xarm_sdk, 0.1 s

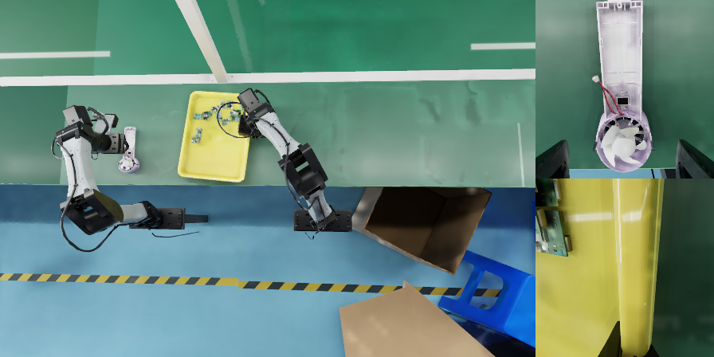R 315 -33 45, -4 38 -93, -12 -92 -37, 6. L 251 419 119, 9 0 -100, -1 -100 0, 67. Camera 4 -188 1258, 12 6 -99, 1 -100 -6
right.set_servo_cartesian([315.0, -33.0, 44.7, -158.2, 4.6, -5.8])
right.set_gripper_position(51)
left.set_servo_cartesian([251.2, 419.1, 119.1, 180.0, -5.3, -0.5])
left.set_gripper_position(578)

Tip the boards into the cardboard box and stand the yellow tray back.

right.set_servo_cartesian([300.9, -99.8, 90.6, -153.2, 1.2, -12.9])
right.set_gripper_position(0)
left.set_servo_cartesian([251.4, 419.2, 119.1, 180.0, -5.3, -0.5])
left.set_gripper_position(580)
